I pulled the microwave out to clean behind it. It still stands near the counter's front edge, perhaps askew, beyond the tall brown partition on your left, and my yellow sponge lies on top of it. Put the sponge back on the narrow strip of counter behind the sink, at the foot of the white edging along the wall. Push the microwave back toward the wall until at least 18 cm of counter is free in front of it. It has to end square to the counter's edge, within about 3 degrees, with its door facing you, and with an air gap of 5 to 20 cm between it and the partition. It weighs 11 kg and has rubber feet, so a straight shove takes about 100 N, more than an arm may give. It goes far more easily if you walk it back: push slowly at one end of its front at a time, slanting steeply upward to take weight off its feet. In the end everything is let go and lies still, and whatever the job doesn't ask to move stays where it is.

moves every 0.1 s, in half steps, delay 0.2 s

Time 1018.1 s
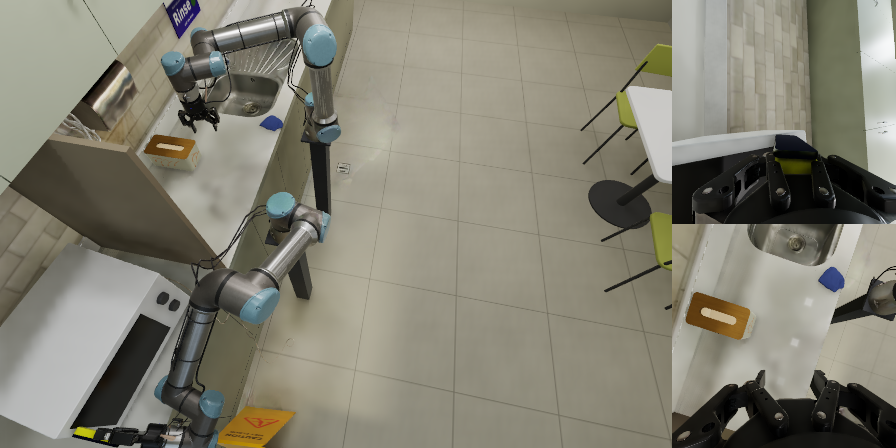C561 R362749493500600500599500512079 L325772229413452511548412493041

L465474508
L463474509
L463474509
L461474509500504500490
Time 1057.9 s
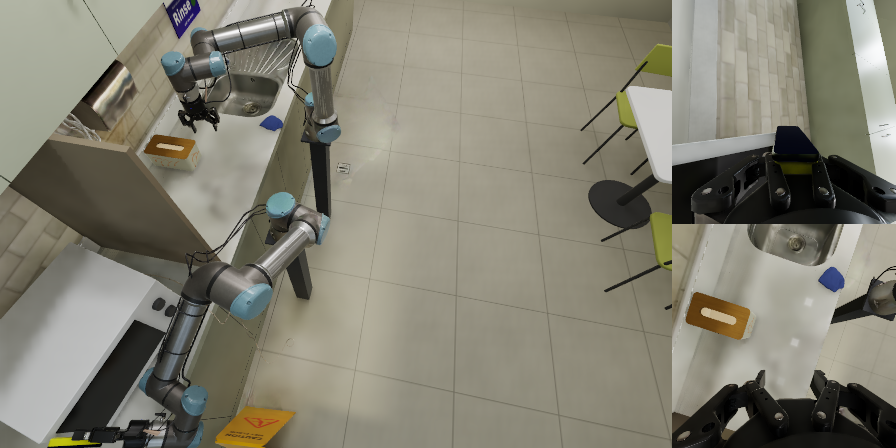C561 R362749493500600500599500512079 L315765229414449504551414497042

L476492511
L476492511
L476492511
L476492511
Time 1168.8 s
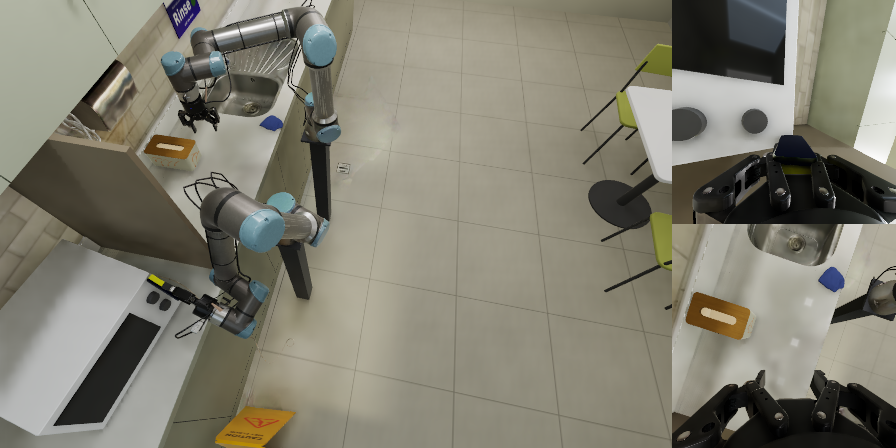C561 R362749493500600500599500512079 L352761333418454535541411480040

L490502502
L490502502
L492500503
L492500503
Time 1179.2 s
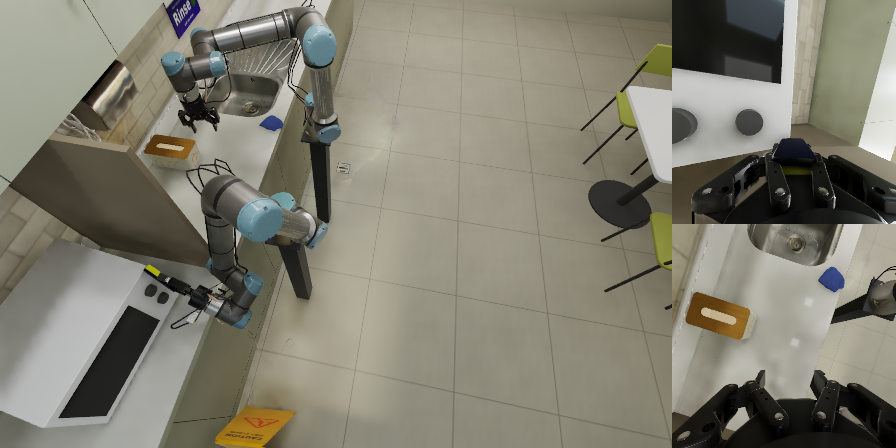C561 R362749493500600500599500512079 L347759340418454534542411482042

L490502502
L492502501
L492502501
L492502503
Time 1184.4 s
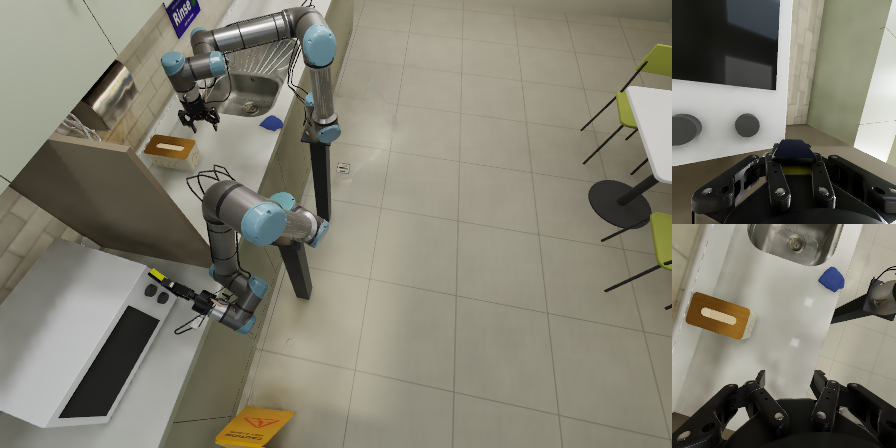C561 R362749493500600500599500512079 L351758336418454534542411481042

L506496454506496497490
L505496452506494497490
L505496450506494497490
L503496451508494497490
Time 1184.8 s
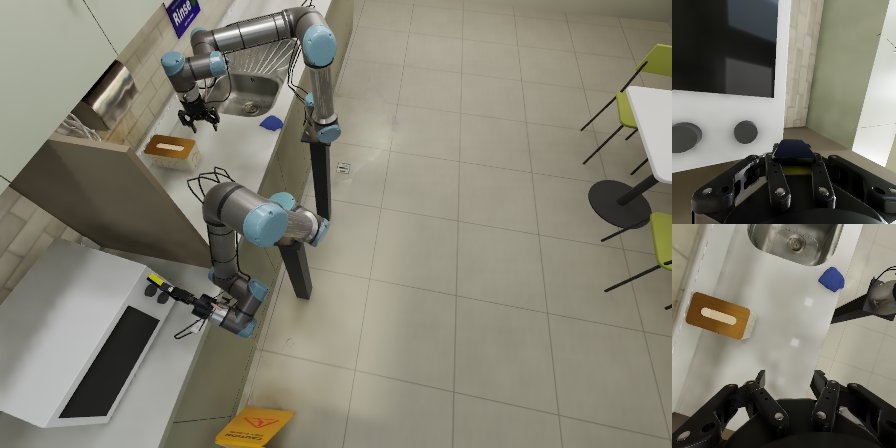C561 R362749493500600500599500512079 L352758331417454533542411481041

L503496451508496497490
L503496451509496496490
L501494451510496498490
L499494449510496498490
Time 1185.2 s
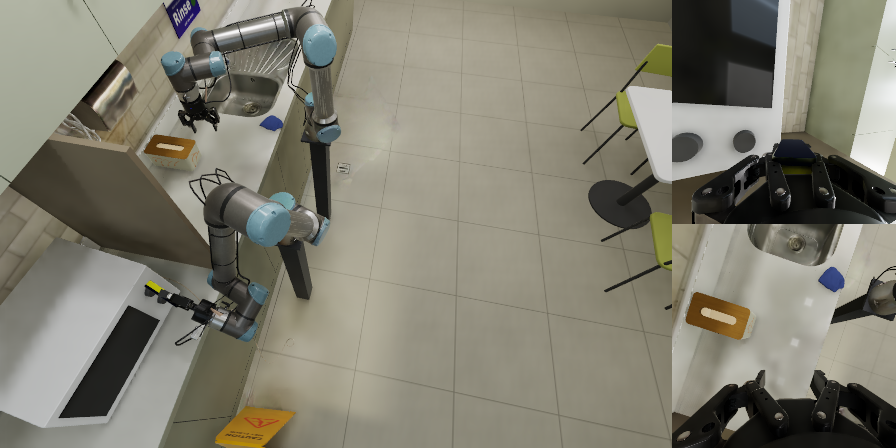C561 R362749493500600500599500512079 L352757326416454530541411480041

L495494450511496496490
L491492451511498496490
L487492452511498496490
L483490454513500496490
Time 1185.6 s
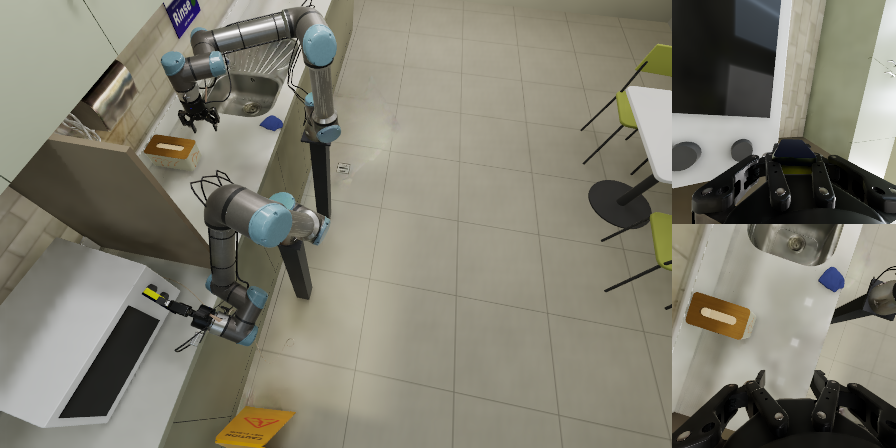C561 R362749493500600500599500512079 L352757319415454526540412477041

L482488455515500495490
L480486457515500493490
L480484457517500493490
L480480457519500492490
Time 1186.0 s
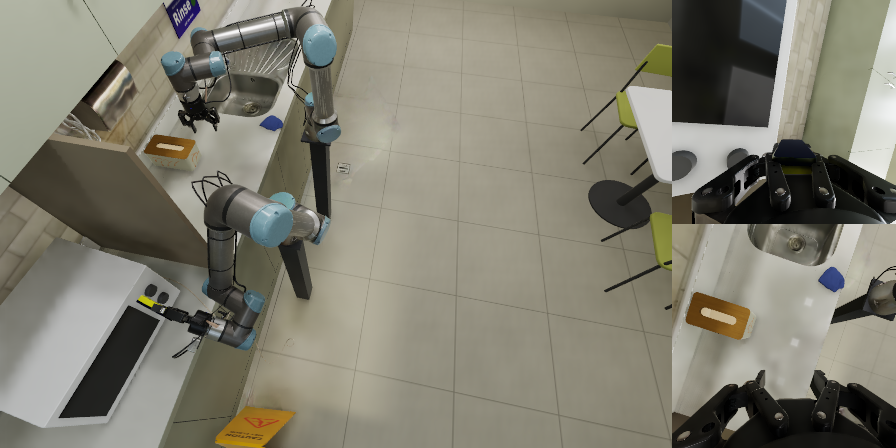C561 R362749493500600500599500512079 L350756314414455524539412472041

L480478459521500492490
L480476459523498492490
L480474459523498490490
L481474461524498489490
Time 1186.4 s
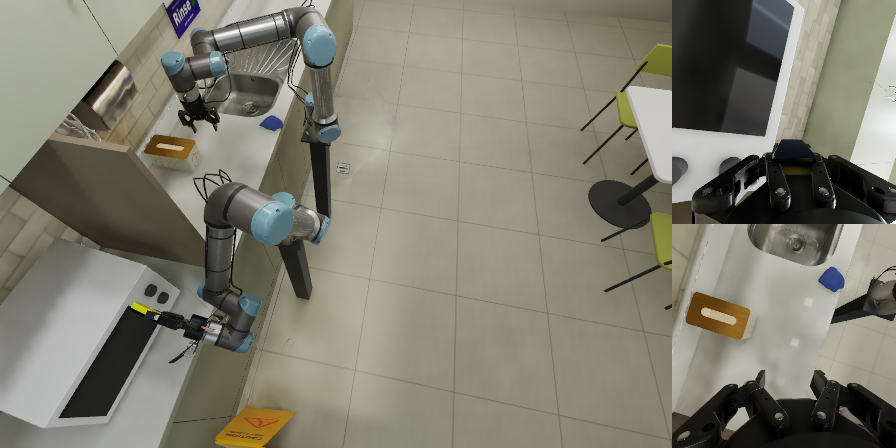C561 R362749493500600500599500512079 L348754308413456520536413465041

L481474461526498487490
L481474461528498487490
L480476459530498486490
L480476459532498486490
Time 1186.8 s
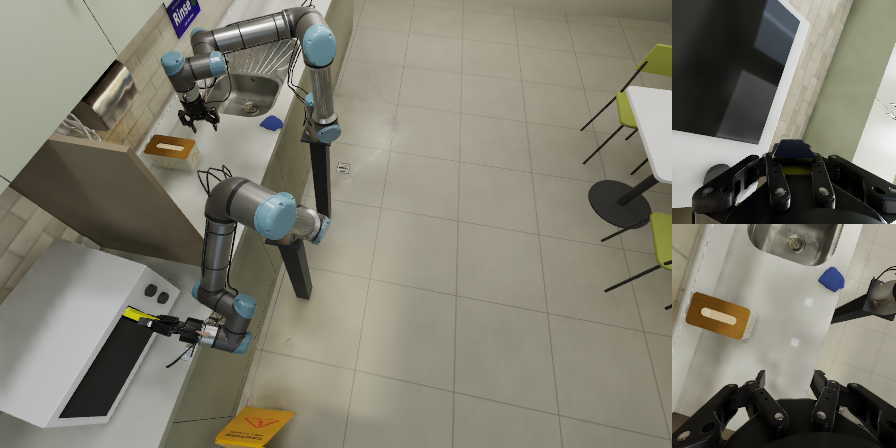C561 R362749493500600500599500512079 L346752303410458515532416457041

L480480457534498486490
L478482457536498485490
L478488457536498483490
L478494457536498483490
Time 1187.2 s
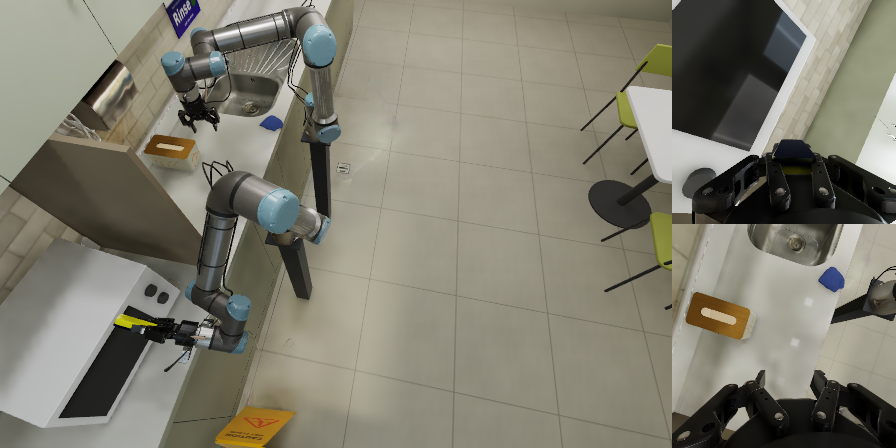C561 R362749493500600500599500512079 L343750298408462509527420446041

L476498458536500483490
L476500458536500485490
L472498460538500485490
L470498461538500485490
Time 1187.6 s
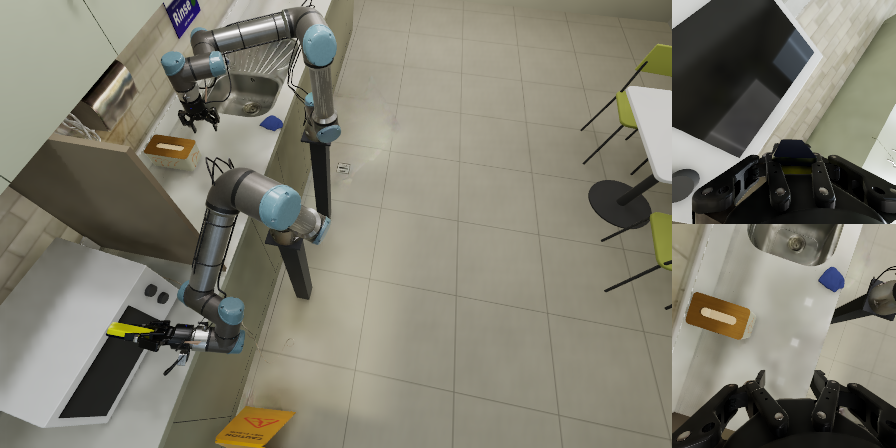C561 R362749493500600500599500512079 L341749293405468503523428435041

L467496463540500485490
L465494466540502485490
L464492468540502485490
L462490470542502484490
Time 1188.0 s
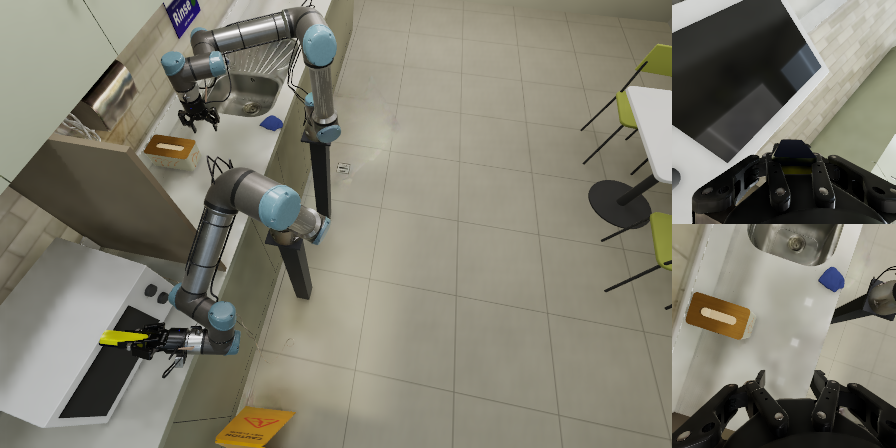C561 R362749493500600500599500512079 L337749288404474499518438424041

L460490473542502484490
L459488475542502484490
L458486479542502484490
L458486481542502484490
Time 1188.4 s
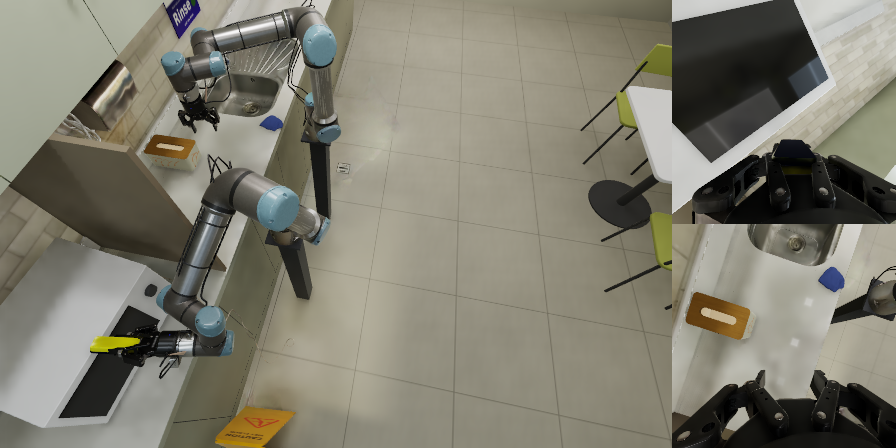C561 R362749493500600500599500512079 L333748284402481495514450414041

L457484486542500484490
L455484488541500482490
L453484490540498483490
L452486495539498481490
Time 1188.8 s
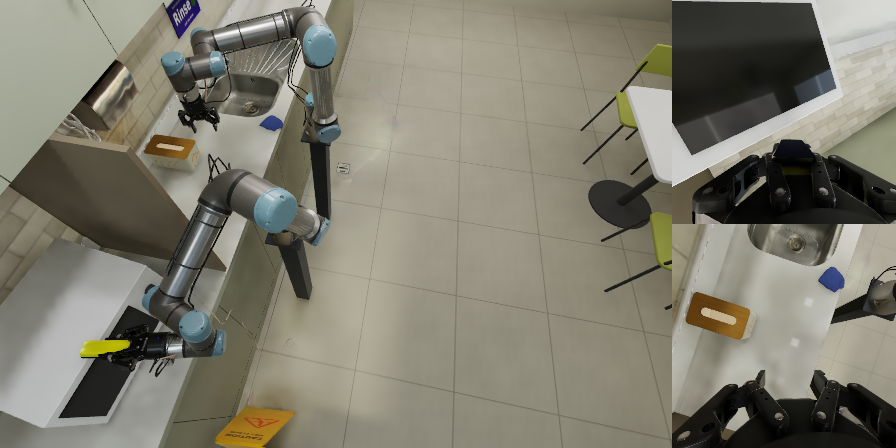C561 R362749493500600500599500512079 L328746281401488493510465407041

L453490498537498479490
L451494501535496479490
L464496503525498483490
L464500505522496486490
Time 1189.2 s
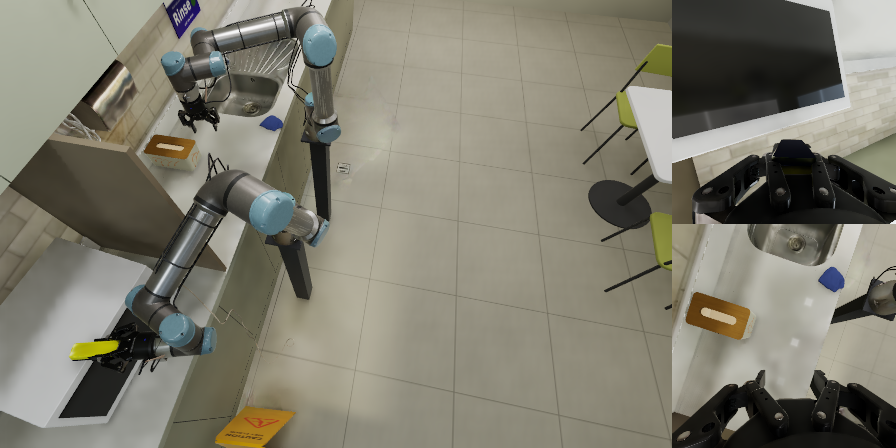C561 R362749493500600500599500512079 L322744280400497491509480402041

L466504504520496486490
L469506506516496489490
L470506505514496489490
L471508507514496489490
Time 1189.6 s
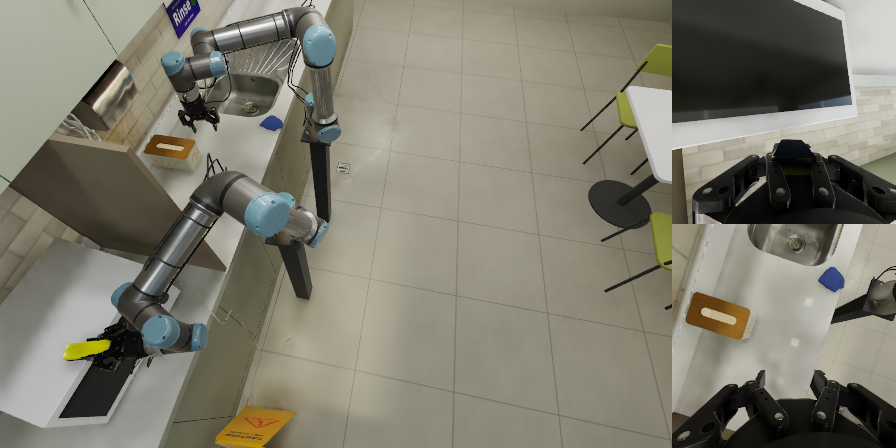C561 R362749493500600500599500512079 L318744281401504490509490401041

L473508507512498490490
L477508506510498490490
L477508506508498490490
L478508504509498492490
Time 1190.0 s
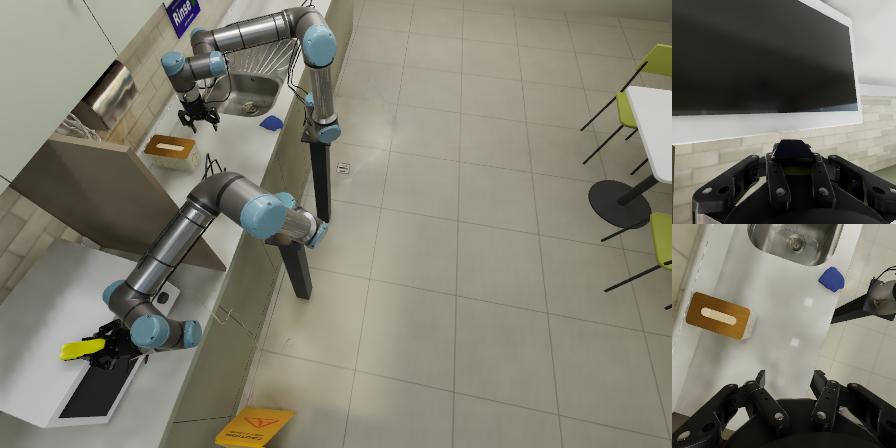C561 R362749493500600500599500512079 L315745281401509489511495401041

L480508504507498493490
L482506503507498493490
L483506505507498493490
L485506505505498495490
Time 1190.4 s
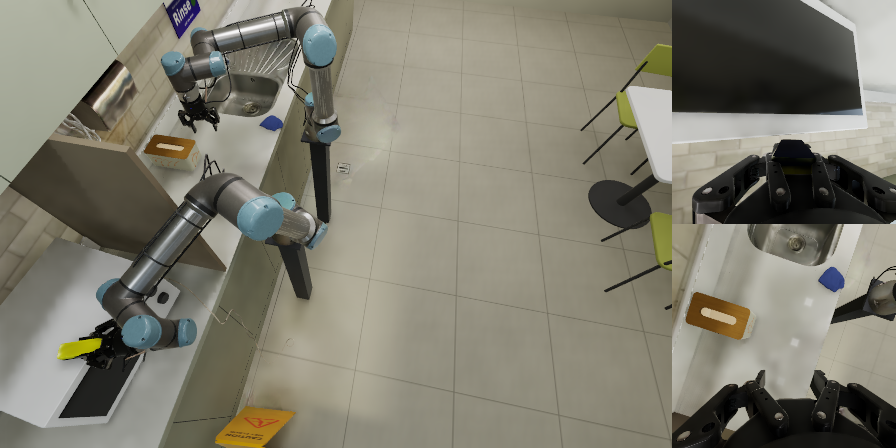C561 R362749493500600500599500512079 L312746282402513489511498401041

L487506504503500495490
L488506502
L490506502501500496490
L490506502
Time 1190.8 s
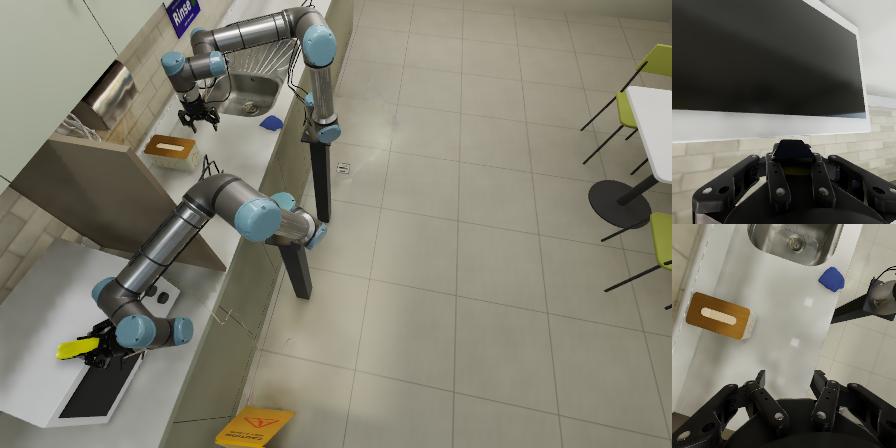C561 R362749493500600500599500512079 L310747282402516488512500401041

L492506501
L492506501
L492506501502500498490
L492506501
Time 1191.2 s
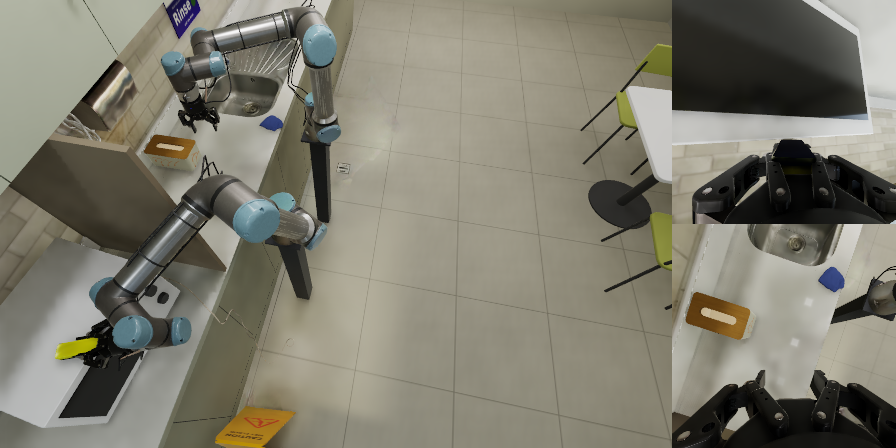C561 R362749493500600500599500512079 L309747282402517488512500401041

L492506501
L494506501501500496490
L494506501
L494508501
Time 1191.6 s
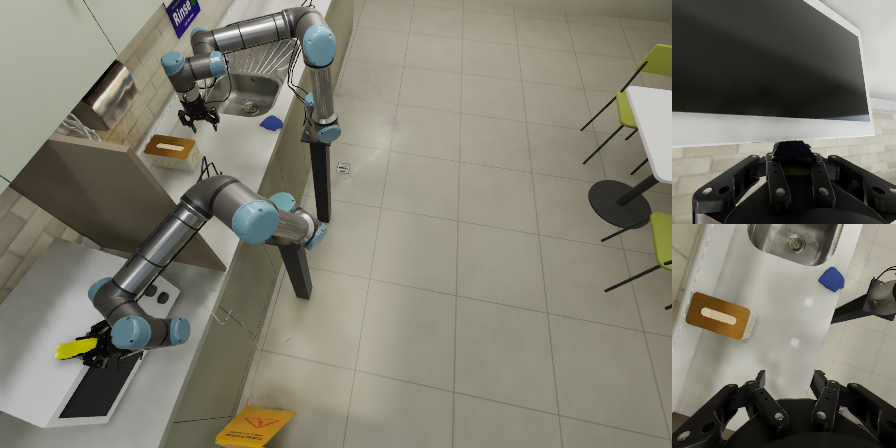C561 R362749493500600500599500512079 L309748282402518488512501401041

L494508501
L494506501
L494504501
L496504503
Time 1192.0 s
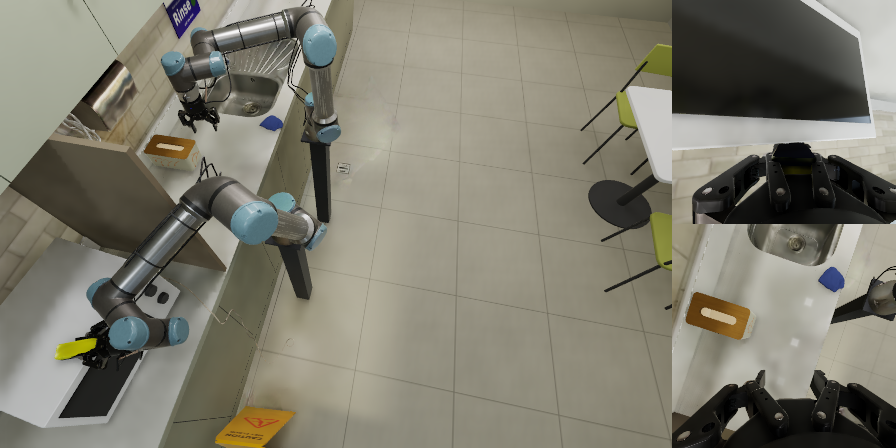C561 R362749493500600500599500512079 L308749282403519488512501401041

L496502503
hold
hold
hold
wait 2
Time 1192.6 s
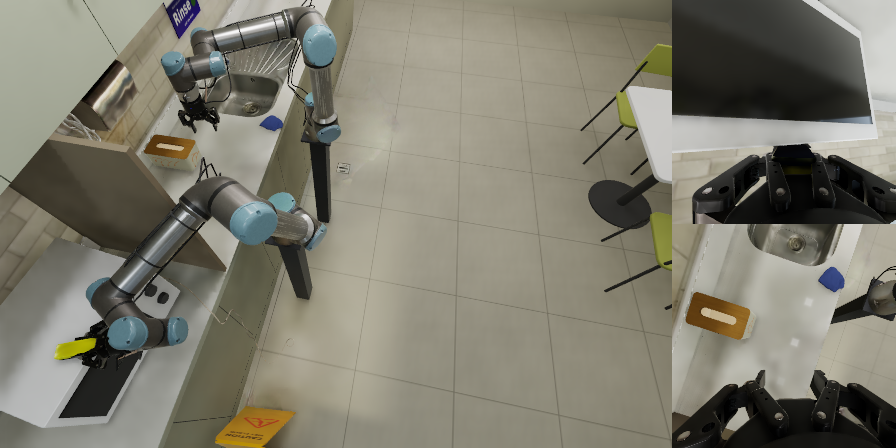C561 R362749493500600500599500512079 L307749282403519488512501401041

hold
L502500500500500500526
L502500500500500500526
L502500500500500500526
L502498500500500500526
L500498500500500500522
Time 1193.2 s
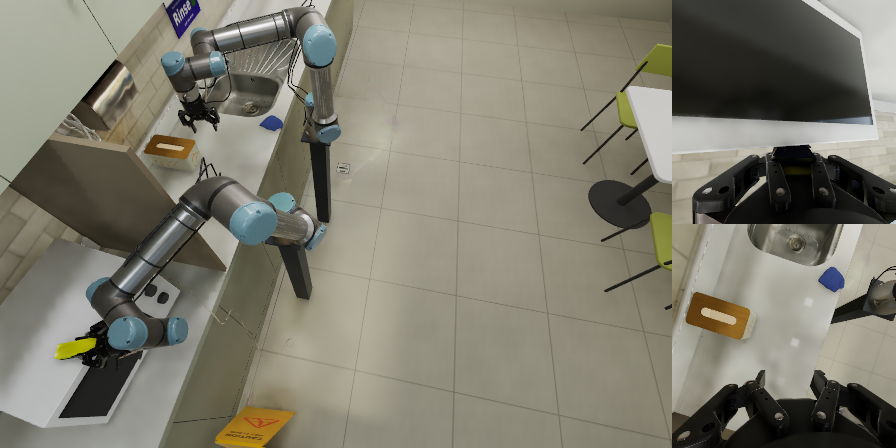C561 R362749493500600500599500512079 L307749282403519488512501401042

L500498498500500500506
hold
hold
hold
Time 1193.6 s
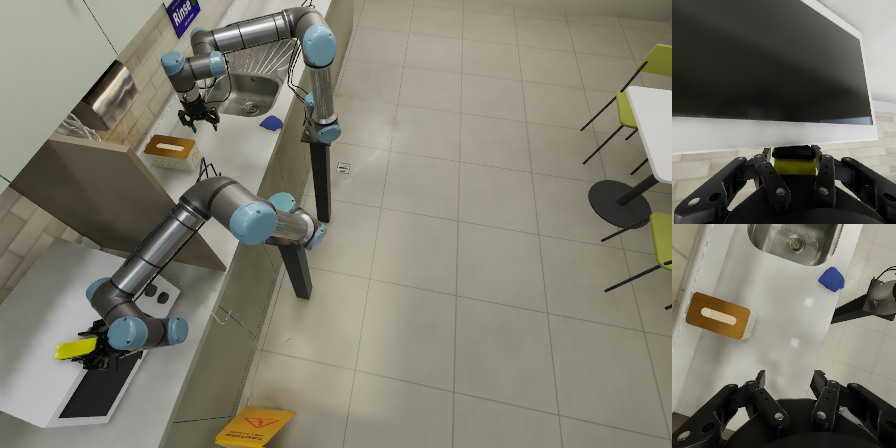C561 R362749493500600500599500512079 L307749282403520488512501401066

hold
hold
hold
hold
hold
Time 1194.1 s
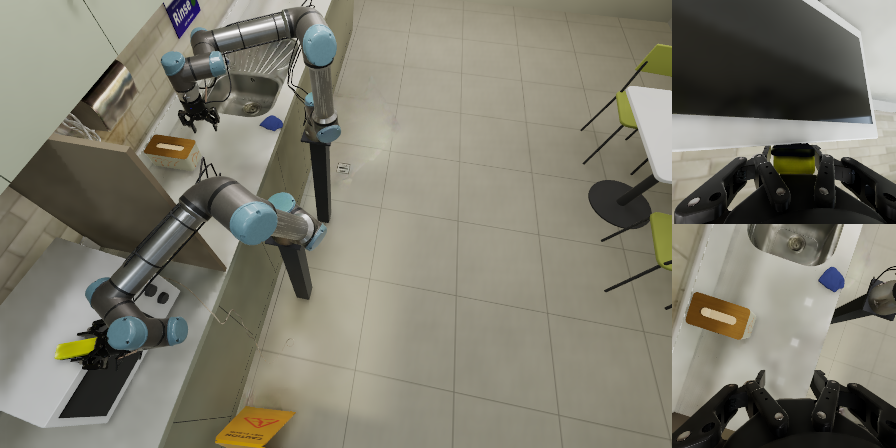C561 R362749493500600500599500512079 L307749282403519488512501401066

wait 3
L502502502499500496500
L504504501
L506504501501500492500
L506504501501500492500
L506502501501500492460
L504502499501500496460
L502500500500500498460
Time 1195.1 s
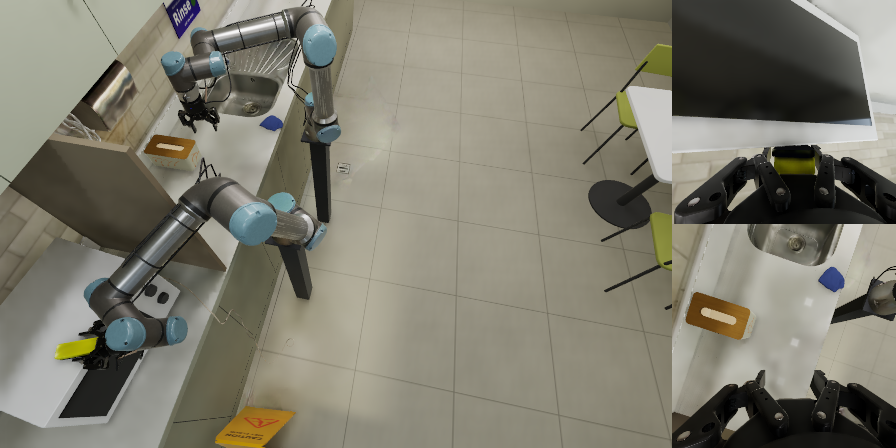C561 R362749493500600500599500512079 L308750282403522489512500401066

hold
L502500498500500500460
L502500498500500500464
L500500498500500500464
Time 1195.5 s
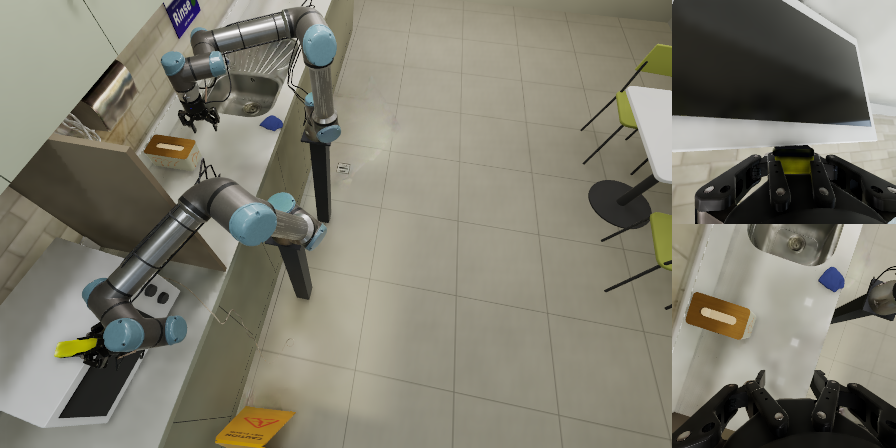C561 R362749493500600500599500512079 L308750283404524489512500401037

L500500500500500500464
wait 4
L500492500
L500486500
L500480500
L500474500
L500478500
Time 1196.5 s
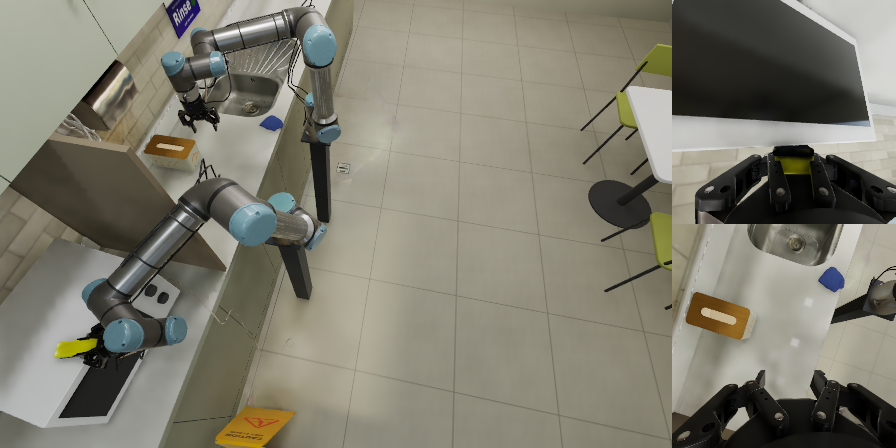C561 R362749493500600500599500512079 L308750282404524489512500401037

L500482500
L500486500
L500490500
L500492500
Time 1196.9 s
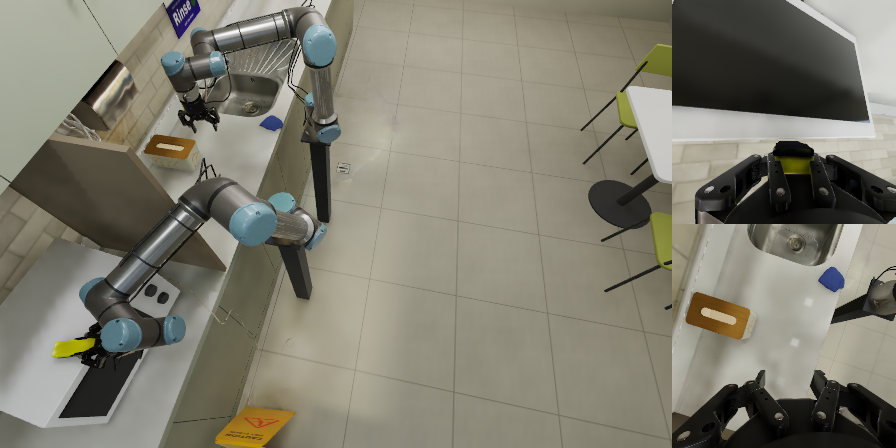C561 R362749493500600500599500512079 L308748282404524489512500401037

L500496500
hold
hold
hold
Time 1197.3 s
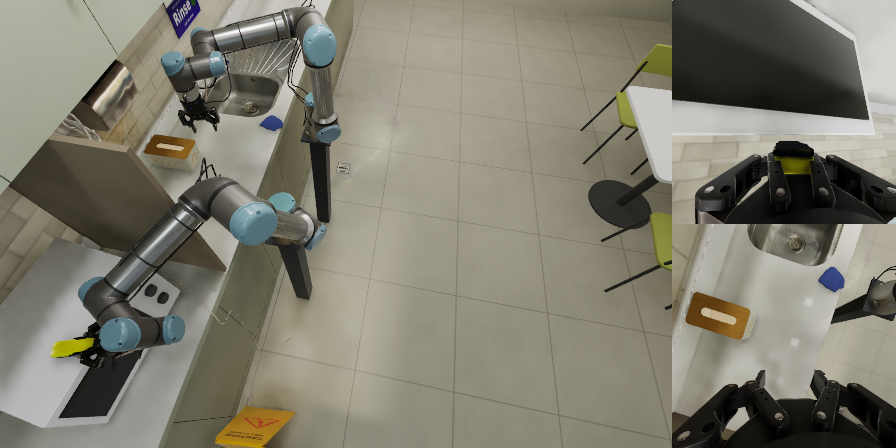C561 R362749493500600500599500512079 L308746282404524489512500401037

hold
L512498500497500505490
L522494498493500507490
L522494498495500507490
L530492499492502510490
L534490498490502510490
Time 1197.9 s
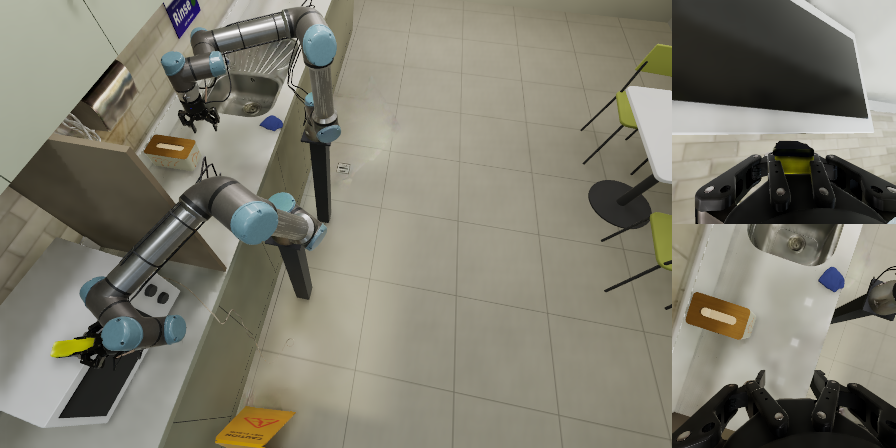C561 R362749493500600500599500512079 L309746282403522488512499401036

L528492499492502510490
L533492500490502510490
L536492499490502512490
L543492500486502513490
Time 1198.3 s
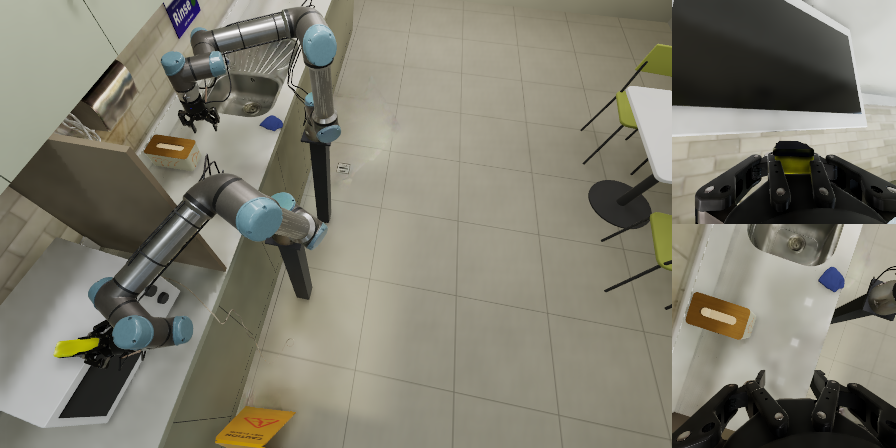C561 R362749493500600500599500512079 L312745282402518488511496401036

L547492502484502513490
L549494503482502515490
L549498503481502516490
L550502505479500516490
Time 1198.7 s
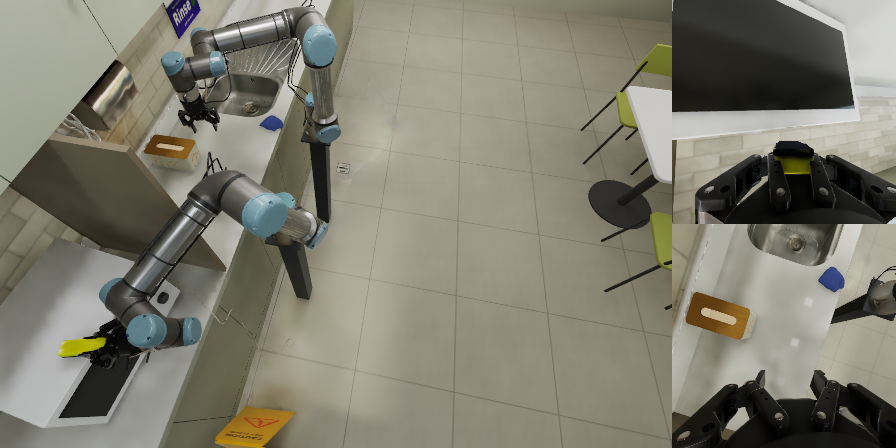C561 R362749493500600500599500512079 L317744282402513488511492401036

L550506505477500516490
L538506505480498514490
L538508505476498513490
L538508507474498513490
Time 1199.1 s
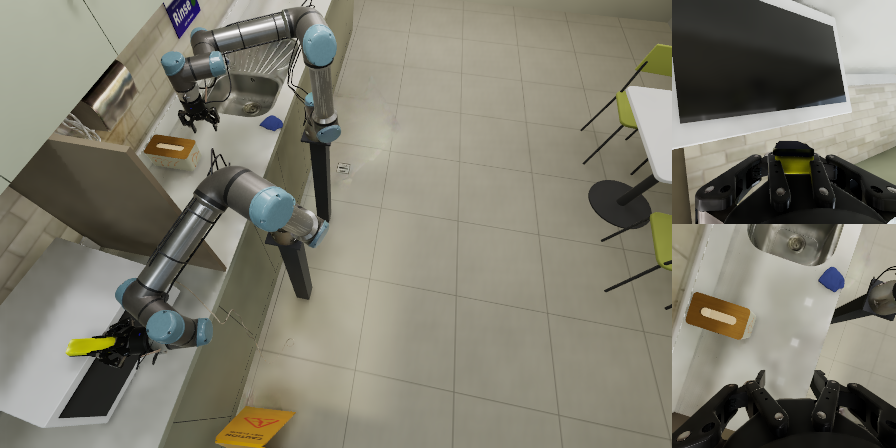C561 R362749493500600500599500512079 L323743282401504488511483402036

L542508509468498514490
L545506512462496515490
L548506516458496516490
L546506518456496516490
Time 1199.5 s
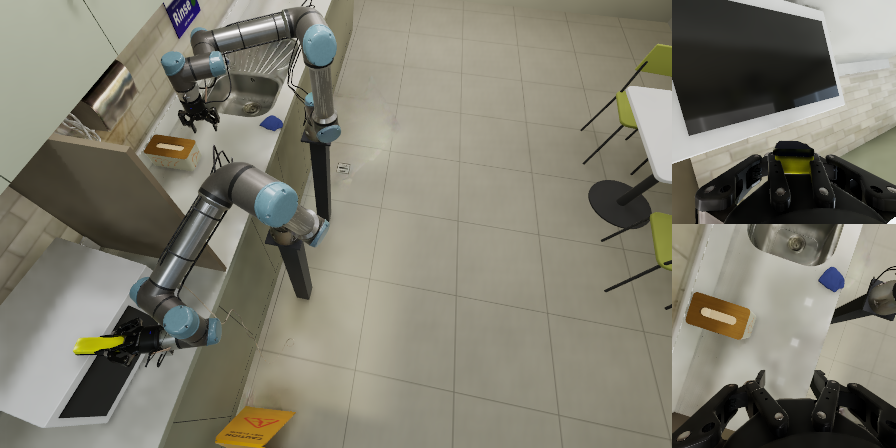C561 R362749493500600500599500512079 L327744283401498487513475404036

L535504514466496512490
L536506518465496510490
L536506520465496510490
L527506515473496507490
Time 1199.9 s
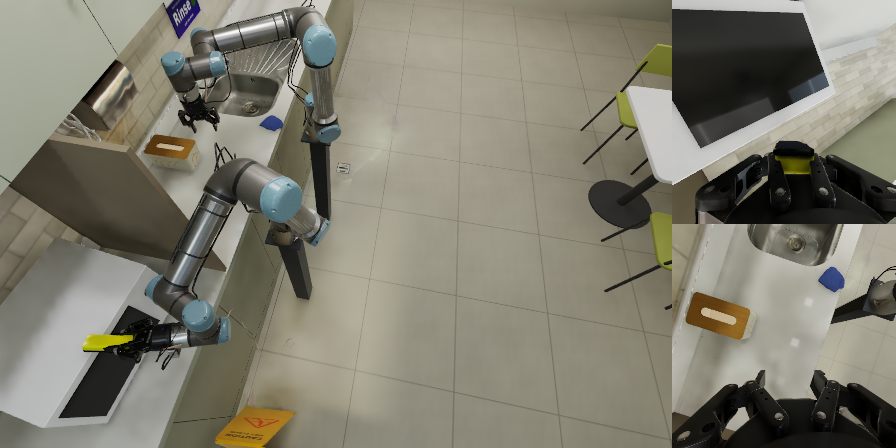C561 R362749493500600500599500512079 L333744285402489487517459411036

L530506519469496508490
L530508521467496508490
L533510526463496509490
L534510530461494509490
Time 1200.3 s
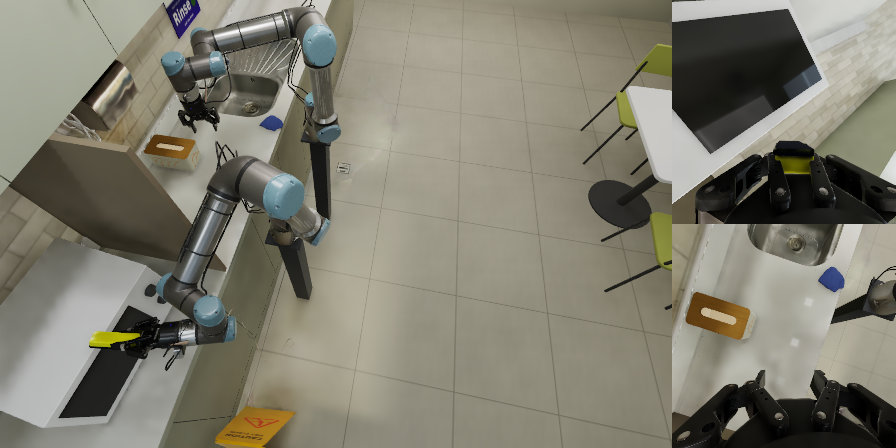C561 R362749493500600500599500512079 L336745287402483487520448417036

L534514532461494509490
L533514535461494509490
L531518537463494509490
L529520537465494508490
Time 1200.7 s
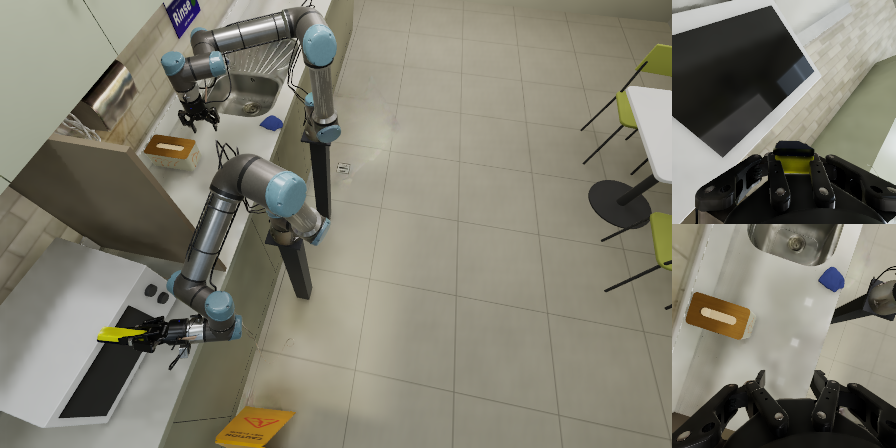C561 R362749493500600500599500512079 L340746290403478488524436427036

L522516529474496505490
L520518529476496504490
L520518529476496504490
L515516524482496503490
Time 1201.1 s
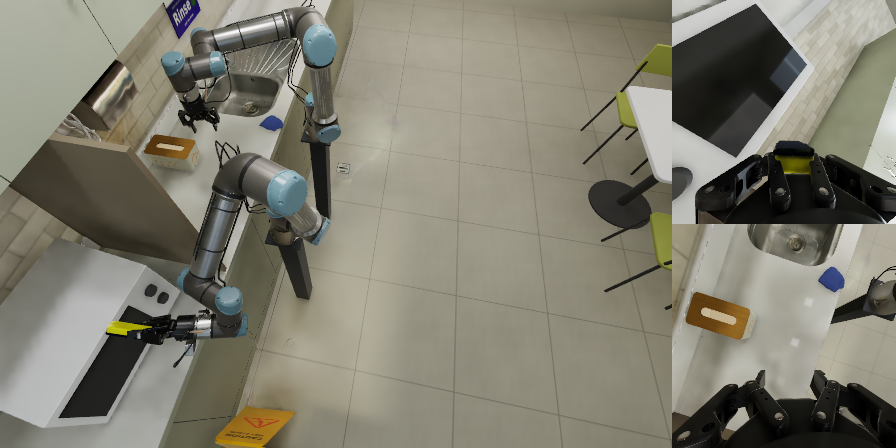C561 R362749493500600500599500512079 L343748294404473490527428436036

L517516525479496506490
L520518529477494506490
L516514523481496506490
L517518525478494504490
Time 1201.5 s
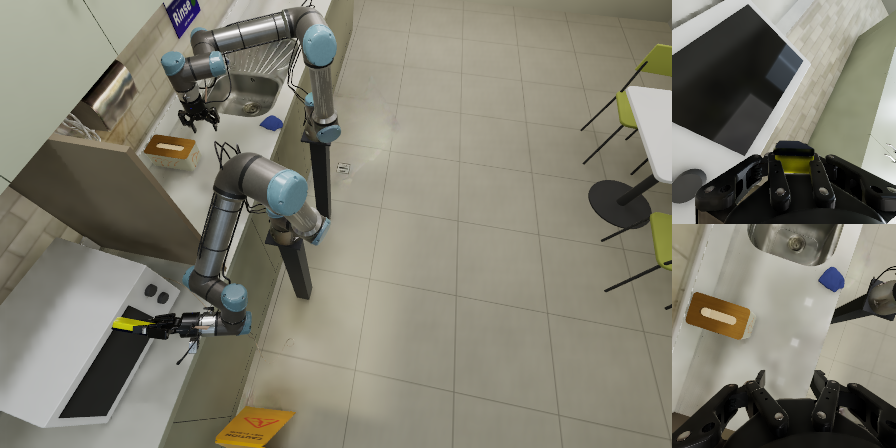C561 R362749493500600500599500512079 L345749297405471491529423443036

L517520527474494505490
L520522531472492505490
L523522534469490508490
L517518527477492506490
